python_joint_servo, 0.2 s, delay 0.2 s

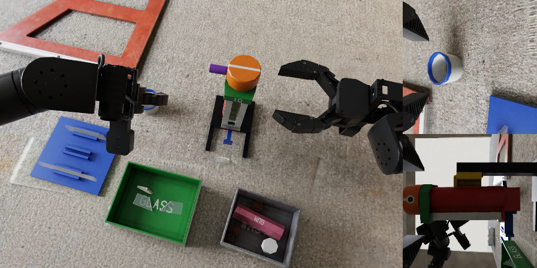R joints -50 -40 51 -68 125 6 -71, 513 -61 235, -5 100 0, -100 -5 -3, 95. L joints -74 59 -81 -108 -53 -27 -67, 520 238 87, 56 4 -83, -8 100 0, 81. Camera 157 -5 761, 40 10 -91, 25 -97 0
right.servo_j([-0.874, -0.704, 0.885, -1.186, 2.185, 0.096, -1.231])
right.gripper.move(0.095)
left.servo_j([-1.288, 1.027, -1.411, -1.892, -0.929, -0.465, -1.176])
left.gripper.move(0.081)

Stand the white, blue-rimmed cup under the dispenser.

right.servo_j([-0.874, -0.705, 0.886, -1.186, 2.185, 0.096, -1.231])
left.servo_j([-1.263, 1.013, -1.428, -1.857, -0.970, -0.448, -1.141])
left.gripper.move(0.082)
